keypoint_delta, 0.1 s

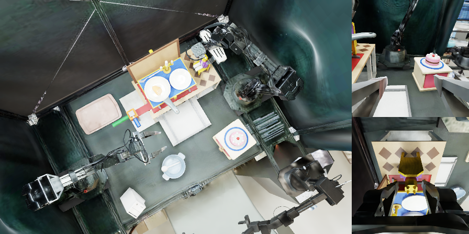R 134 1160 427, -30 94 -18, 50 -1 -86, 45. L -59 1205 62, 93 10 36, 37 -10 -92, 62. Camera 1459, 0 99 14, 100 0 0

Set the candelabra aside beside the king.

R500500500498500504502500496 L500500500500500500500500500
